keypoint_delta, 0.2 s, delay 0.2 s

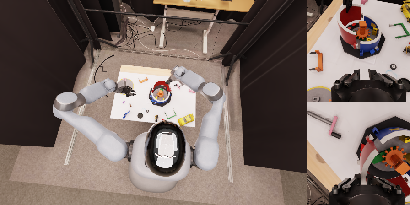R 132 1278 618, -27 94 20, -60 -1 -80, 13. L -141 1230 488, 56 82 12, 21 0 -98, 21. Camera 1400, 1 95 31, 100 -1 0

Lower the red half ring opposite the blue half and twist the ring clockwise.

R494505499489499490506500511 L500500500501500495499500504
